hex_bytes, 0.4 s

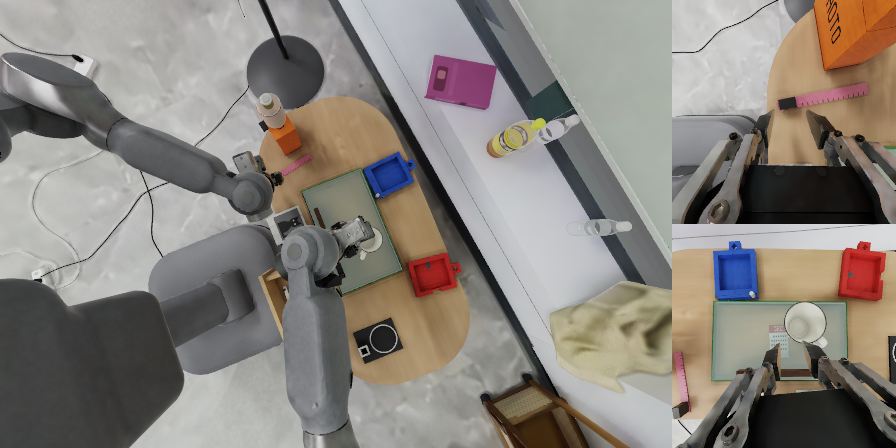R 54 683 11, 33 94 12, 48 -5 -88, 34. L -219 779 201, -12 93 36, 94 -1 35, 46. Camera 841, 0 100 6, 100 0 0

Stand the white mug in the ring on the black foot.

8847B88217D87E18519D88008008008008008007A5
